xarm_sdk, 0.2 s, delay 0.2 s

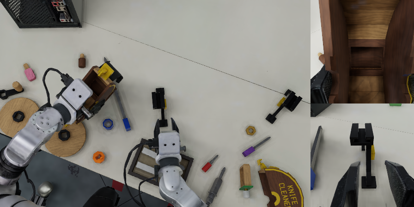R 329 24 56, 87 43 -25, 44 -90 -1, 29. L 318 217 117, 79 -22 -57, -38 -91 -18, 62. Camera 105 -38 942, 28 11 -95, 37 -93 0
right.set_servo_cartesian([328.5, 23.6, 56.0, -176.8, -75.5, 23.0])
right.set_gripper_position(297)
left.set_servo_cartesian([318.2, 216.6, 117.0, -162.9, -53.4, -36.7])
left.set_gripper_position(643)

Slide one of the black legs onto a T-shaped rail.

right.set_servo_cartesian([355.5, 42.3, 47.9, -177.7, -76.0, 24.5])
right.set_gripper_position(307)
left.set_servo_cartesian([318.3, 216.3, 117.2, -162.8, -53.4, -36.8])
left.set_gripper_position(228)
